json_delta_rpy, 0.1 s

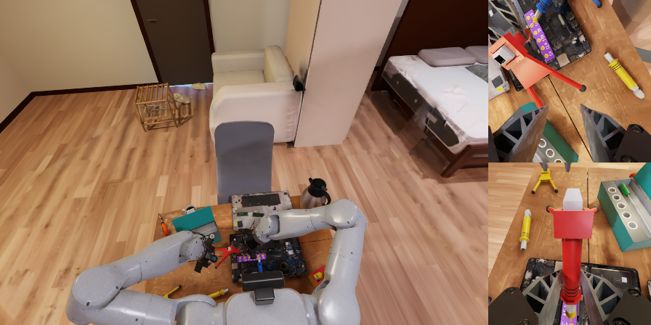R 313 66 144, -7 62 -78, 99 11 0, 18. L 280 198 186, 13 -25 -96, -88 42 -23, 36. Camera -90 41 1251, 66 -3 -75, -9 -100 -3

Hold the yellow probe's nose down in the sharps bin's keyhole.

{"right": {"position": {"x": 1.4, "y": 4.4, "z": -5.3}, "rotation": {"roll": -3.6, "pitch": -0.4, "yaw": -0.8}, "grip": 0.00}, "left": {"position": {"x": -0.8, "y": 11.2, "z": -5.9}, "rotation": {"roll": 0.3, "pitch": -1.8, "yaw": -3.3}, "grip": 0.43}}
